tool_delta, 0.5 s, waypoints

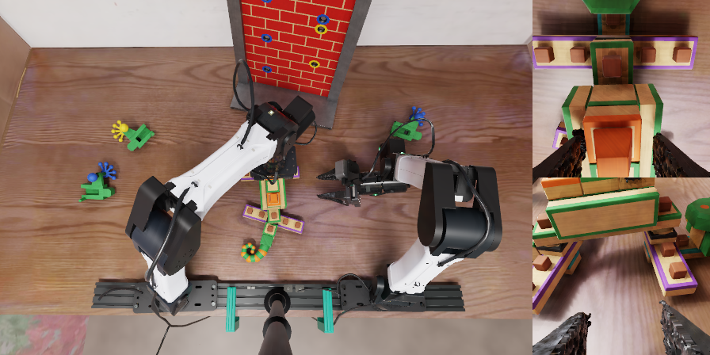R 135 803 263, -94 35 4, 4 0 100, 43. L 9 749 279, 1 100 3, 100 -1 4, 39. Camera 873, -1 94 34, 100 1 0

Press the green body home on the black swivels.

R500500500500500501501 L504494504500501498482
